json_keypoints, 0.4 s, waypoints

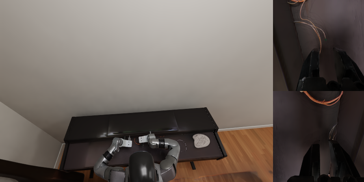R 280 -85 47, 29 4 -96, 96 4 29, 12. L 257 118 47, 18 -29 -94, -95 21 -25, 18. Camera -87 17 1072, 68 -3 -73, -7 -100 -3
{"right": {"points": [244.9, -90.2, 161.7, 264.5, -86.1, 42.3, 295.3, -84.8, 51.8]}, "left": {"points": [235.3, 152.9, 160.2, 239.0, 122.3, 42.6, 275.0, 114.4, 52.0]}}

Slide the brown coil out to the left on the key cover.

{"right": {"points": [245.8, -86.3, 165.5, 267.5, -80.9, 46.5, 297.9, -79.1, 56.4]}, "left": {"points": [238.0, 152.9, 164.7, 244.8, 122.3, 47.4, 279.4, 114.8, 57.2]}}
